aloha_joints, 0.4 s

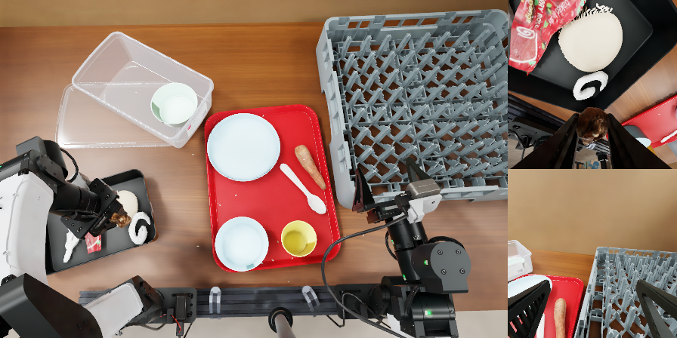R joints 0 0 2 -1 -10 -1, 240 -218 222, 98 18 1, 18 -98 2, 94. L joints 29 81 52 -69 9 -22, 180 315 108, -6 -21 -97, 78 -62 9, 31. Camera 65 29 789, 30 -1 -95, -2 -100 0
[0.498, 1.420, 0.911, -1.211, 0.153, -0.390, 0.33, 0.003, 0.000, 0.033, -0.016, -0.176, -0.022, 1.00]

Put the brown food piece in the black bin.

[0.690, 1.520, 0.814, -1.067, 0.084, -0.145, 0.29, 0.003, 0.000, 0.033, -0.016, -0.176, -0.022, 1.00]
